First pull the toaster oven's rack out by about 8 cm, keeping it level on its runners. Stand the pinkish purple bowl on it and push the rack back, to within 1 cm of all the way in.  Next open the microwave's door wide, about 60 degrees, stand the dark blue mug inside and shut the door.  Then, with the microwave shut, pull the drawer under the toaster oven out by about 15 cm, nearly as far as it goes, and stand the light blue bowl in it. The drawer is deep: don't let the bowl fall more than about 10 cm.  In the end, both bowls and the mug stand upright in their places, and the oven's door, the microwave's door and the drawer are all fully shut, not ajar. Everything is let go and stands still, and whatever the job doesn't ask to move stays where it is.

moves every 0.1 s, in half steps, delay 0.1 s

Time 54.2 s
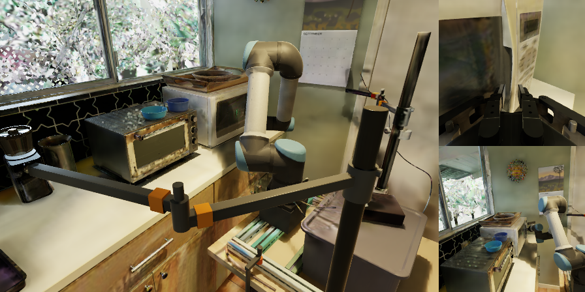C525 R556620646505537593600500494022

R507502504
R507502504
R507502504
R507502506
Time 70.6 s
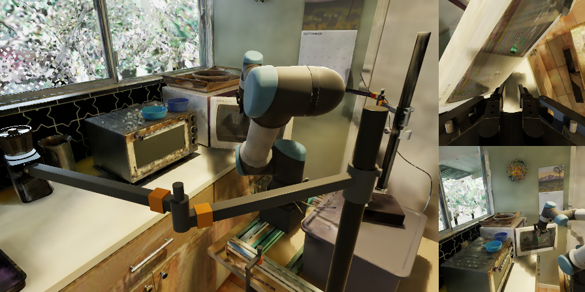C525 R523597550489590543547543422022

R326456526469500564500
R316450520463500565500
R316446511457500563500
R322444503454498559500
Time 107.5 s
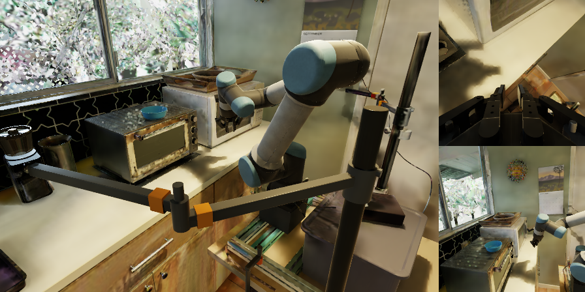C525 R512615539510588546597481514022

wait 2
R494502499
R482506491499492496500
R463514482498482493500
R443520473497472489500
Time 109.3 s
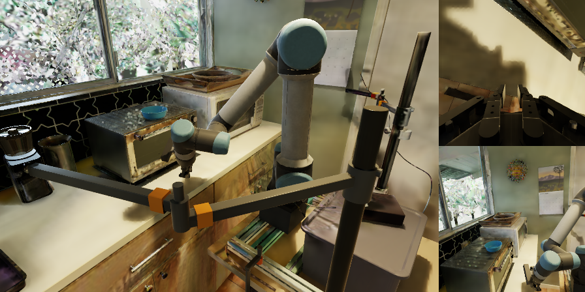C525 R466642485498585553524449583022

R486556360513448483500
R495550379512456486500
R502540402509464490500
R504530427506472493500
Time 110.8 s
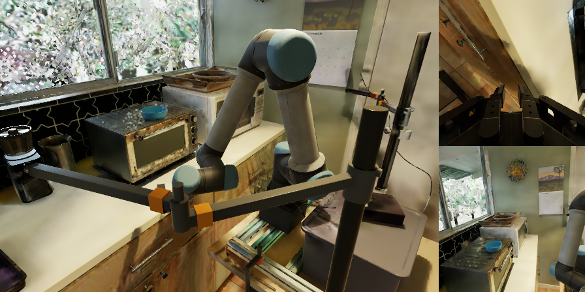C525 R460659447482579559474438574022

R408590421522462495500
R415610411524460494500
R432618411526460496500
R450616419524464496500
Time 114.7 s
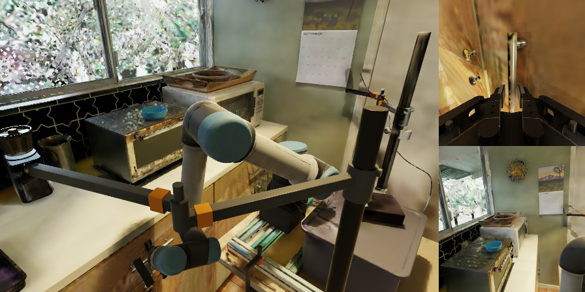C525 R434698428459564565447426541022

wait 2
R502500499
R505500497
R508500494
R508500492
R513498491
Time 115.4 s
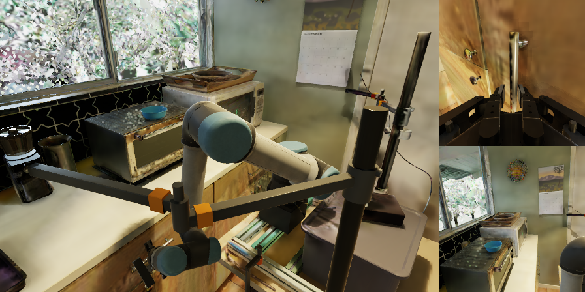C525 R435698428459565565447426541022

R513498489
R520498485
R526498480
R528498478
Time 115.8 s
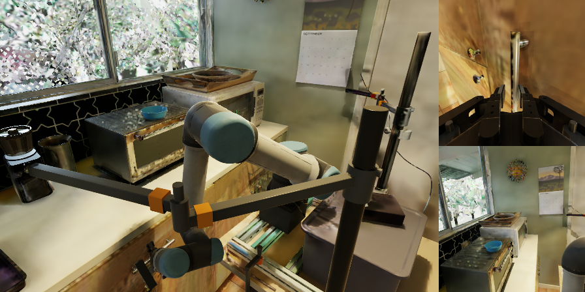C525 R438698426459564565447426541022

R526498478
R526498478
R529498476
R523498481
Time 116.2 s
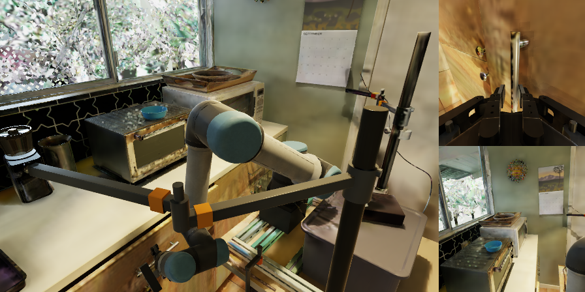C525 R442698423459564565447426541022

R523498481
R523498481
R529496476
R521498483
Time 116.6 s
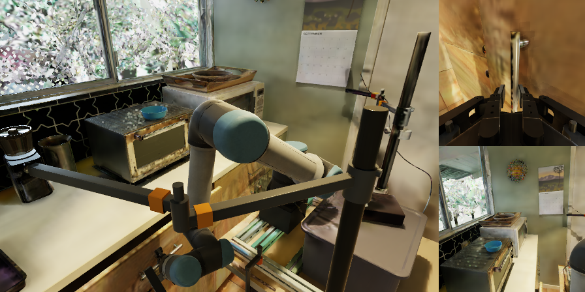C525 R446699420460564565447426541022

R521498481
R523498481
R529496476
R523498483
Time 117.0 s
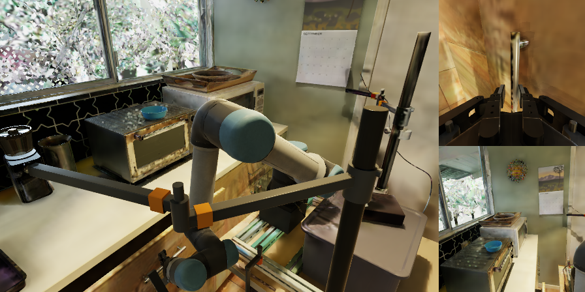C525 R450699417459564565447426541022

R521498483
R523498481
R529496476
R523496481
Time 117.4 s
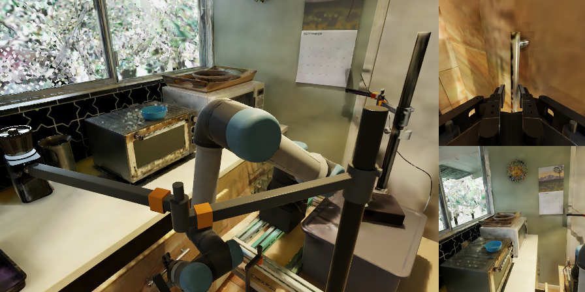C525 R453699414460564565447426541022

R521498483
R523498483
R526498480
R523498481
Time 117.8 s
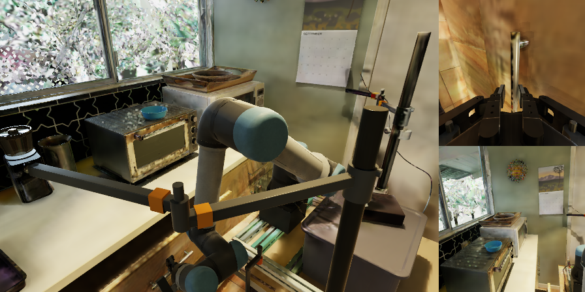C525 R457699411459564565447426541022

R521498483
R518498484
R518498484
R516498485
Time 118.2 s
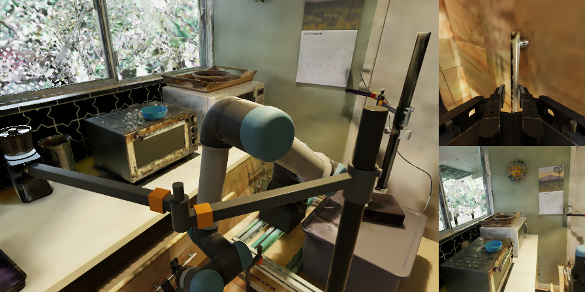C525 R460699409459564565447426541022

R516498485
R516498487
R513496489
R511496490
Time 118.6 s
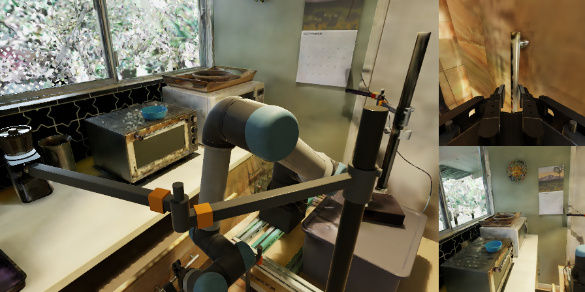C525 R463699407459564565447426541022

R510498492
R510498492
R510498492
R510498492
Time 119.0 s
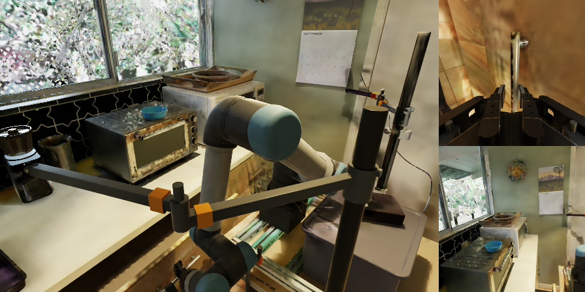C525 R464698406459564565447426541022

R510498492
R508498492
R508498492
R508498494
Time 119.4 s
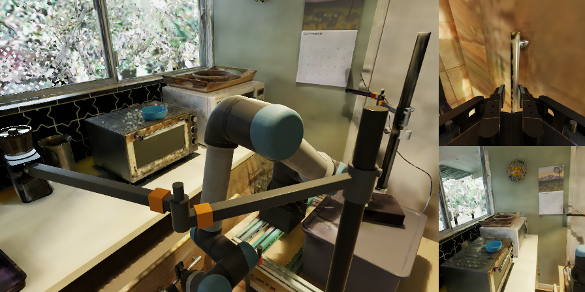C525 R465698405459564565447426541022

R508498494
R508498494
R508498494
R508498494
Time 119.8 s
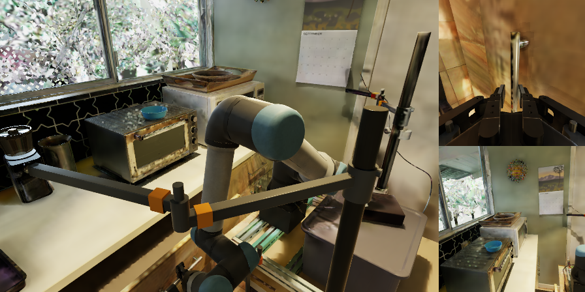C525 R466698404459564565447426541022

R508498494
R508498494
R508498492
R508498494
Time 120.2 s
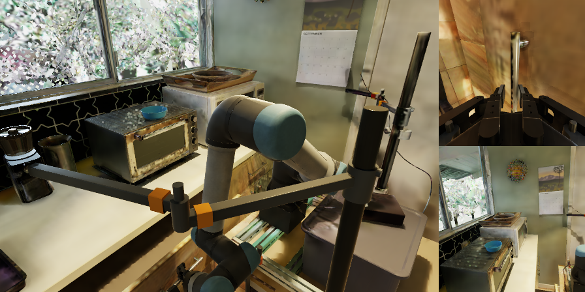C525 R466698404459564565447426541022

R505498495
R503498497
R503498497
R503498497
hold
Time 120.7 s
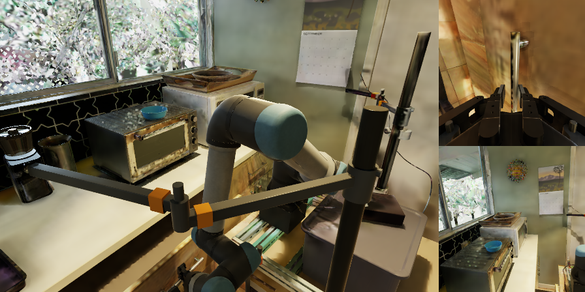C525 R467698403459564565447426541022

hold
R504490491
R510482486
R510482484
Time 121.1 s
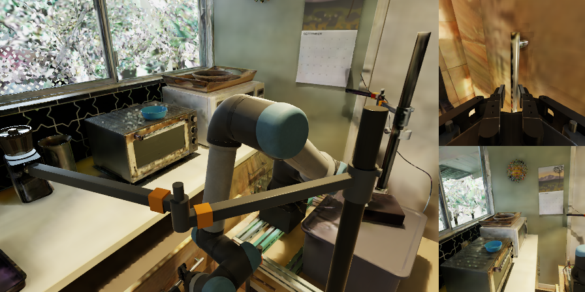C525 R468697402460565565447426541022

R508482485
R508480484
R506482485
R506482483
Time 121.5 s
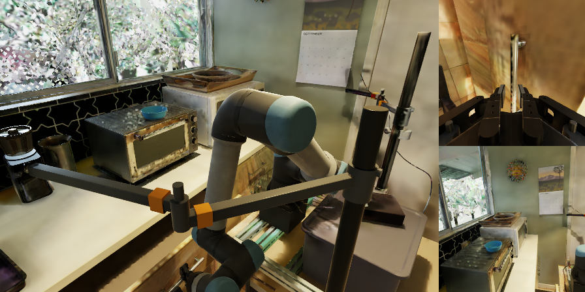C525 R470694400460565565447426541022

R506480483
R506480483
R502488492
R499496498
